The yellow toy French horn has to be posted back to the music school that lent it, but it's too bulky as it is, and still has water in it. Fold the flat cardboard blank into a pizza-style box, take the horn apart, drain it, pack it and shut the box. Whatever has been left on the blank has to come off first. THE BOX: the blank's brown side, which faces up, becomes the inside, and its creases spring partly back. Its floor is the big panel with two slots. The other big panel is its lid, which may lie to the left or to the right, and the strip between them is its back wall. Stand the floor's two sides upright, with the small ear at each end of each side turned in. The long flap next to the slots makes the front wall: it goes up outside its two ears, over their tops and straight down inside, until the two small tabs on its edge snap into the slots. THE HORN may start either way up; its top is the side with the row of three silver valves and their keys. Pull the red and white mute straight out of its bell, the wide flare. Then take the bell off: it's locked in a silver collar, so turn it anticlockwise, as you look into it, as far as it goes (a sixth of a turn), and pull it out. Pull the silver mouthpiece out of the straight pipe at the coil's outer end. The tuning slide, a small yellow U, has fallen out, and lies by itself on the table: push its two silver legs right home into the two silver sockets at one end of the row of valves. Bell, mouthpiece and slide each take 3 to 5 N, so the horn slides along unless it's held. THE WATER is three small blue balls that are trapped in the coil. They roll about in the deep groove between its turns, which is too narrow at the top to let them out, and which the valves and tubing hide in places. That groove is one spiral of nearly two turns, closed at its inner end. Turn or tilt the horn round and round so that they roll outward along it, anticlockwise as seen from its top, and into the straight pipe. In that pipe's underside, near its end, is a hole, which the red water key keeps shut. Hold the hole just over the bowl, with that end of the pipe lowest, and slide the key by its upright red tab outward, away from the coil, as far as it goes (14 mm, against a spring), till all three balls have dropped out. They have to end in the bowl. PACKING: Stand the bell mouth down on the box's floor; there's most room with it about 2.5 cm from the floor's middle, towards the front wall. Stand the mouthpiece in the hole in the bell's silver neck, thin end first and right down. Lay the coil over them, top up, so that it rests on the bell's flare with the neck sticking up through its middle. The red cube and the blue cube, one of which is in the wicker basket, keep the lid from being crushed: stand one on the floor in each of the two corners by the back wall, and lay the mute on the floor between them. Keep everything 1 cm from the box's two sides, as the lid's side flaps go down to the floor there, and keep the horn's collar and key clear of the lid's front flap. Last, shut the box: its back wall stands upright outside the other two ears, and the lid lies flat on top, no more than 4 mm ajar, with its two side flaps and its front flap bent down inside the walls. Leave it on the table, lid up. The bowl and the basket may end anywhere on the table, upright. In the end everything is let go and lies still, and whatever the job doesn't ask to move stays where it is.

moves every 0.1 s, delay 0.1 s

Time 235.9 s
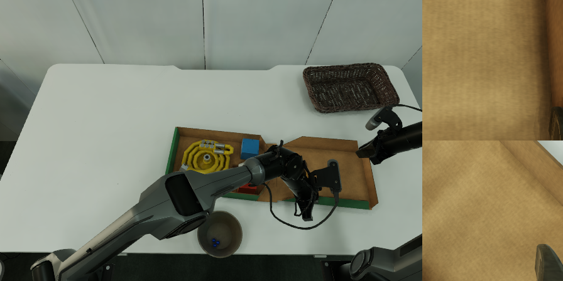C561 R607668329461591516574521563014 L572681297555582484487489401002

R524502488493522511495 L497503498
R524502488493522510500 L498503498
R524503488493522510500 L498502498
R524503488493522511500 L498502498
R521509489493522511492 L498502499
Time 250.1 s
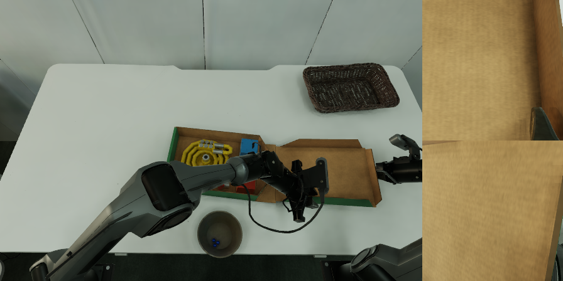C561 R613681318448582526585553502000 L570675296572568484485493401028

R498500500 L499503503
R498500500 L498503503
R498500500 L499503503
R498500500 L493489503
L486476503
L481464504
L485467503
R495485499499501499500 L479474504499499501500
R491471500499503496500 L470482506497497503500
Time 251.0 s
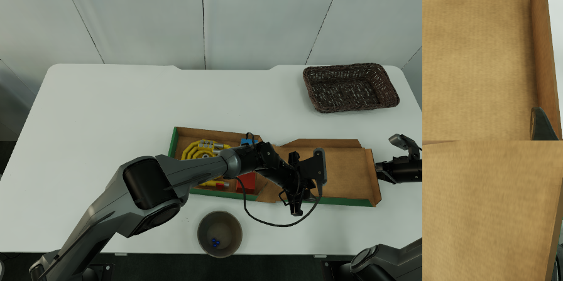C561 R613681318448582526585553502000 L566666298572567485486494401028

R489463499498505495500 L466486506496496504500
R487463498498505495500 L463491508495494504500
R486465497497505494500 L460497511494492504500
R485466497497505494500 L457502511494491504500
R490475497497504495500 L468502508495493503500
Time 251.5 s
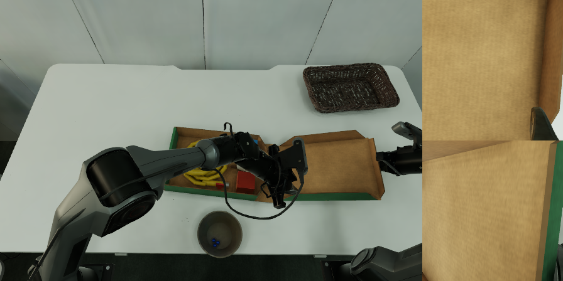C561 R608667319456585528588547497000 L552662302570570488495487401028

R489476498498505497500 L469501509496492502493
R487474498499506497500 L466500512496491502492
R483470499499507497500 L461501513495490503500
R488477499499506497500 L470500511496493502500
R487478499499507498500 L469500512496492502500
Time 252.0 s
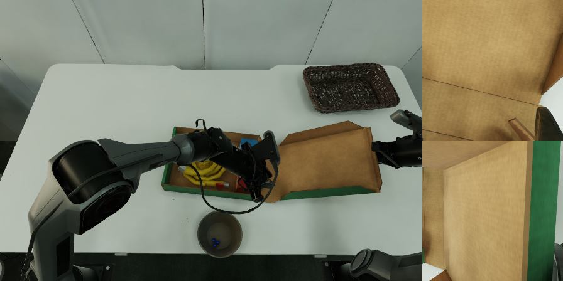C561 R601655319461587530590543492000 L537663307568573491509480402021

R484477500500507499500 L465501511495491502500
R480473501501508499500 L460502511494491503500
R486479501501507499500 L469501508495493502500
R485481501501507499500 L468501508495493502494
R482480502501508499500 L465501508494492502494
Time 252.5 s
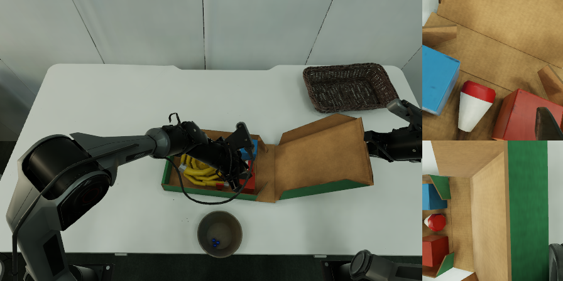C561 R593646320463587533589543487000 L524664313567575496521476405021

R478477503501509499500 L460502508493491503500
R485482503501508499500 L469501506494493502500
R484483503502505499500 L469501506494493503500
R481483504504502499500 L465502506494493503500
R476481506505501500500 L459503507493492504500
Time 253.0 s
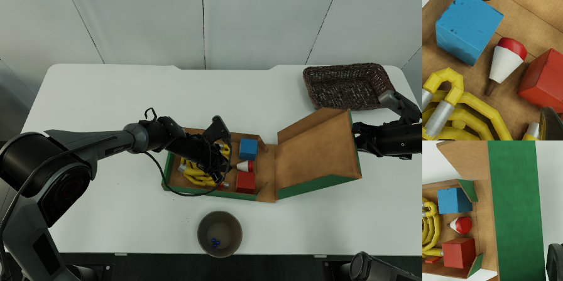C561 R582638320463586536587545482000 L510665318565576499535470411016

R484485506504501500500 L467503505495494503500
R482486506505499501500 L467503505495494503493
R478485507506497501500 L465503505494494503493
R471482509508495502500 L460503506493492503500
R479485510507497502500 L467502504494494503500
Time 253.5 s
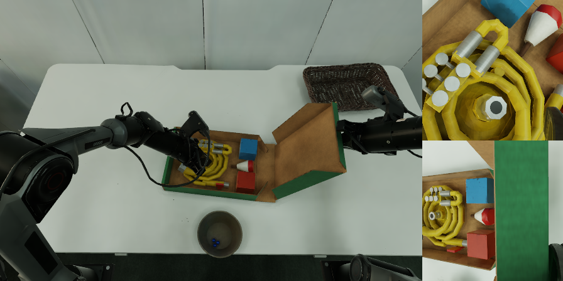C561 R570634319458584535587548490000 L495666323562579502546466418009

R479485512508497502500 L467503504494494503500
R477485513509496502500 L465503505493493503500
R471483514510494503500 L460503506493492504500
R479485514510496502500 L468502504494494503500
R479487514509497503500 L468502504494494503500
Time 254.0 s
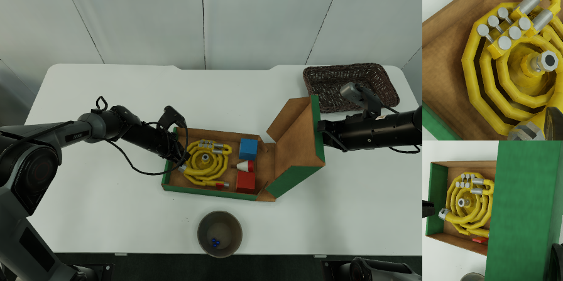C561 R557631320449579534585553503000 L480668328558581504558462427009

R476489515508497503500 L465502506494493503500
R470490516507496503500 L461503507493492504500
R478492515506498502500 L469501507495494503500
R478495516504499503500 L469502508495494503490
R475497517503500504500 L465503509494493503490
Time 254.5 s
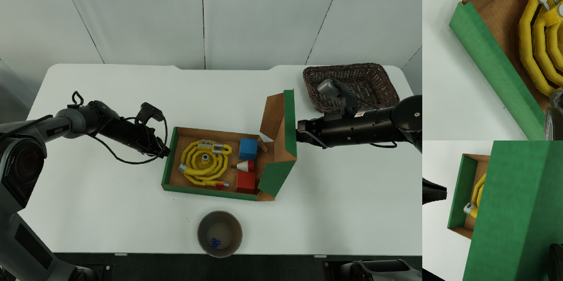C561 R545628321442575532581556515000 L466668331554584505567460437004

R469498517503499504500 L461504510492491503500
R477498517503501503500 L468505507493493503500
R475501517503501503500 L483504502495497502500
R470504518502501504500 L494503498497500501500
R467506518502500504500 L500503496
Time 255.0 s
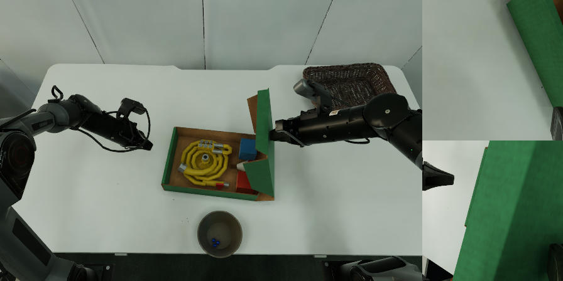C561 R532630322437572528578560520000 L454669335551586506575459447000

R467510518501501503500 L500502496
R468513518501502501500 L501502497
R471514518500503500500 L501503496
R481509518501504500500 L500502497
R486508517501505500500 L500501498
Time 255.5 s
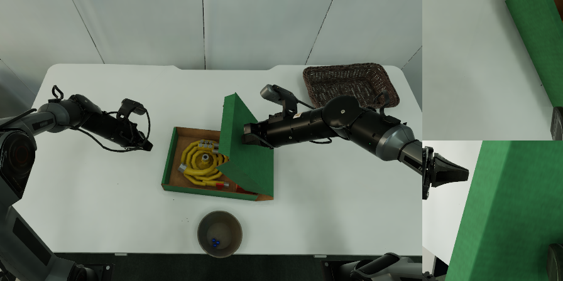C561 R518637323434572522575562521000 L454669335551586505574459447000

R489508517501505501500
R489508516501505501500
R491507516502504500500
R493505516503503500500
R495504516503503500500
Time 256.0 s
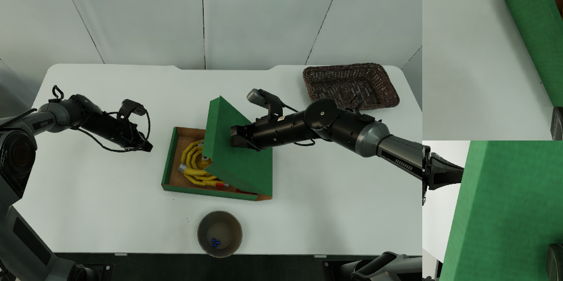C561 R512641323434572520575563519000 L454669334551586504574458447000

R496503515503504500500
R496502515503504500500
R496503515503504500500
R497503515502504500500
R499501514503503500500
